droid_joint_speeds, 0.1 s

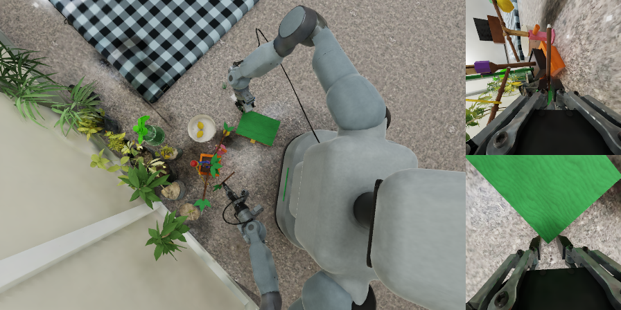R joints -17 32 -70 70 -16 24 -37, 277 -377 24, -16 22 -96, 79 61 1, 29. L joints 47 -41 55 -92 45 18 -15, 332 46 113, 61 -61 -51, -39 33 -86, 7. Camera 286 -44 1251, 2 -6 -100, -99 -15 -1

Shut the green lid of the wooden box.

[-0.01, -0.02, -0.01, 0.10, 0.00, -0.10, -0.01, 0.70, 0.00, 0.00, 0.00, 0.00, 0.00, 0.00, 0.00, 1.00]
